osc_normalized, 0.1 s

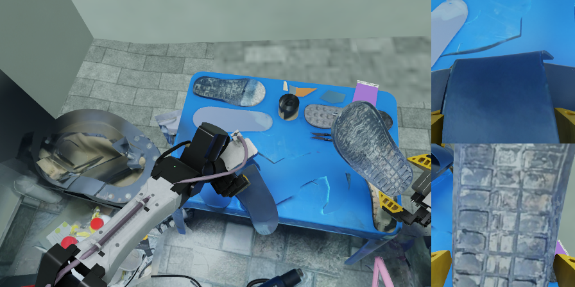R 360 -328 390, 72 61 -32, 69 -61 39, 82. L 426 8 286, 37 -45 -81, -83 -56 -6, 74. Camera 151 -8 1030, 41 8 -91, 3 -100 -7

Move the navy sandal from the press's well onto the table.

[-0.004, 0.003, -0.005, 0.000, 0.000, 0.000, -0.60, 0.024, -0.145, -0.045, -0.003, 0.018, 0.023, -0.44]
